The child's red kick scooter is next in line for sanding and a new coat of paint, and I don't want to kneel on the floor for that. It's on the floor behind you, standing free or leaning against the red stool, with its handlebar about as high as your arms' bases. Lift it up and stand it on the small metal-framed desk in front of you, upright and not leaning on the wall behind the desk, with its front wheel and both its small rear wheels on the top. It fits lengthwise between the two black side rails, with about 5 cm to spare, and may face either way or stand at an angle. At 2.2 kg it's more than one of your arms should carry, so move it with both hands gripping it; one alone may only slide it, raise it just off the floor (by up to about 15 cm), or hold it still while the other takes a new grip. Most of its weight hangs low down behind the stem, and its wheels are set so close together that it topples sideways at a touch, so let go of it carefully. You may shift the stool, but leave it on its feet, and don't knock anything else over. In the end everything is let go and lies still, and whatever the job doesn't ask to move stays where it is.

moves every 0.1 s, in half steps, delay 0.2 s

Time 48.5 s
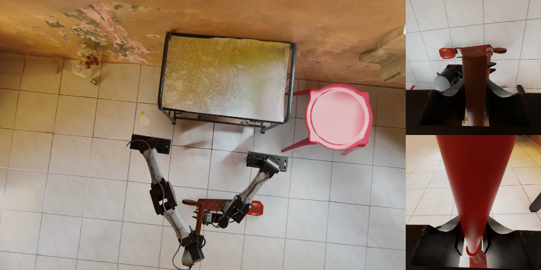C586 R481951158400501510510507599025 L491898135510589456403519516026

R498494499 L507496502
R498494500 L507496502
R498494500 L500494502
R498494499 L494494501501502498490
R498494499 L490492501
R498496499 L490492501
R498496499 L490492501
R498496499 L490492501
R498496499 L490492501
R498496499 L490492501
R498496499 L492492500
R498496499 L490492501
R498496499 L490492501
R498496499 L490492501
R498496499 L490492501
R498496500 L490492501
R498496499 L490492501
R498496499 L490492501
R498496499 L490492501
R498496499 L490492501
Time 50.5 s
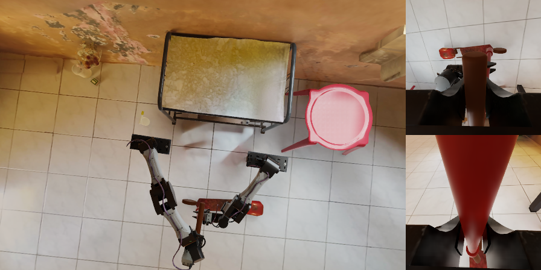C586 R481951158401501510510507599025 L491898135510589456403519517026

R498496499 L490492501
R498496499 L490492501
R498496499 L490490501500500500490
R498496499 L492484500
R498496499 L492482500500498500490
R498496499 L492482500
R498496499 L492482500
R498496499 L492482500
R498496499 L492482500
R498496499 L492482500
L492484502
L492484502
L492484502
R499496496 L494484500
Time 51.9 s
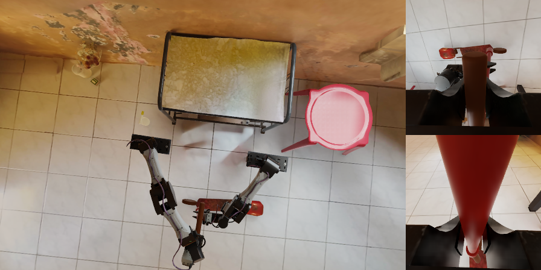C586 R481951158401501511511506599025 L490898135510589456403519517026

R499496496 L495484497
R499496496 L495484495
R499496496 L497484497
R499496496 L498484499
R499498496 L498484499
R501484496 L495472497
R502470493 L491458498
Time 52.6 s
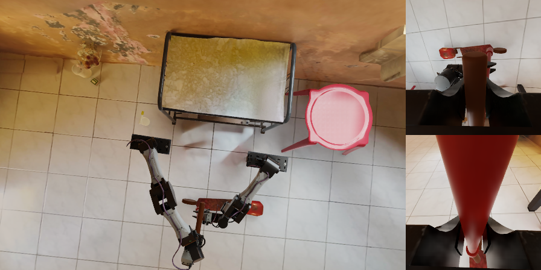C586 R481951158401501512512506599025 L490898135509590457403519517026

R502454493 L487442497
R504438484 L485428491494494500490
R505420470497494503490 L483410482490492501490
R504406460497492505490 L478394470484490502490
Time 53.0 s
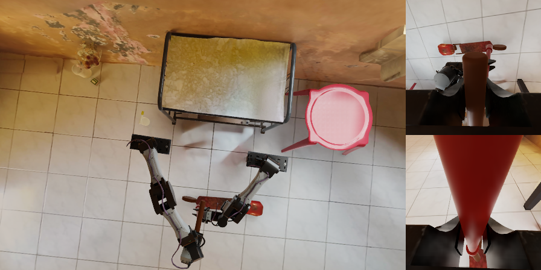C586 R481951162401503514514505599025 L489897139509592462404518520026

R513394447497492503490 L477382458479492499490
R523388434494492501490 L477374448477494498490
R527374437494494500490 L481360449478496493490
R528366441496494499490 L484352453477498489490
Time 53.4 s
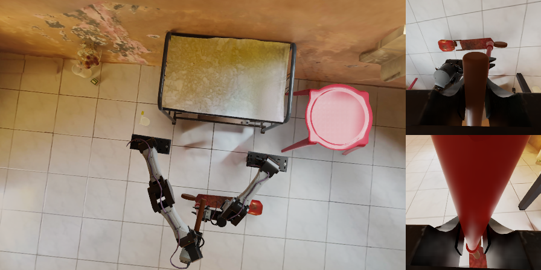C586 R481944166401504517517504598025 L489890142510593465404518520026

R528362449496496499490 L486348460476498487490
R523364459496496501490 L488348468478500485490
R522366466497496503490 L489350474479500483490
R522368474499494504490 L493352479481500482490
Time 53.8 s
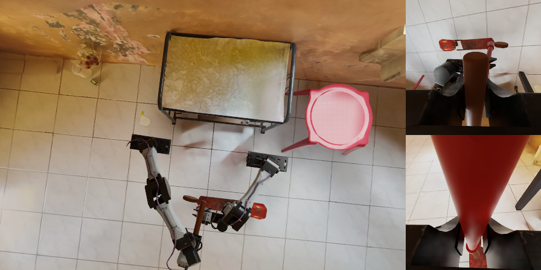C586 R482928165402507519519505598025 L489874142514592463405523521026

R521370478499494504490 L498354484481500480490
R518372483499494504490 L500354485481500480490
R517372485499494504490 L503352489480500478490
R515370486500494506490 L508348490477500475490
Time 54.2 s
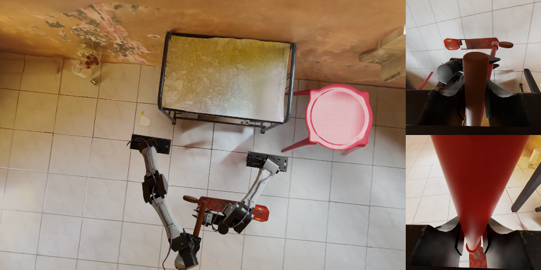C586 R483914168402507521521505598025 L490860145519591463407529523026

R513368486498494507490 L514346490477500473490
R512366489498492509490 L519344493476500471490
R512366491498492509490 L525342492474500470490
R511368495500492508490 L527344493473502468490
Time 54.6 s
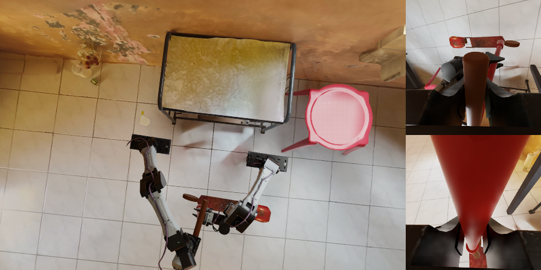C586 R484902171403507522523505597025 L491848148525589463409535524026

R511396487500492506490 L523374486473500474490
R511424477500490506490 L519402477472500478490
R511446468499490504490 L517426471473498484490
R513456468499488504490 L517436471475496484490
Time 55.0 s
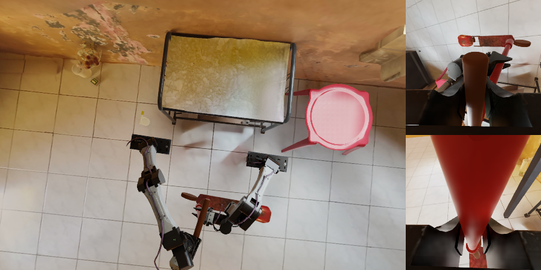C586 R483889175403505524524506597025 L492834151531587461413543526026

R513458468499488504490 L517438469476496486490
R513458468499488504490 L517438469476496486490
R511460468499488504490 L517440469476496486490
R509466469499490504490 L513446470476498487490
R508478475500492502490 L508460473480498493490
